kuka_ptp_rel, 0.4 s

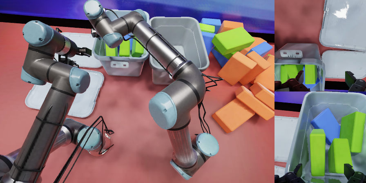R joints 131 -59 53 -106 -106 -146, 561 264 368, 45 3 -89, 7 -100 0, 88. L joints 72 -127 111 -103 -82 -15, 371 365 428, 51 -1 -86, 1 100 -1, 88. Camera -134 49 999, 47 2 -88, 5 -100 0

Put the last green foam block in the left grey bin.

; hold
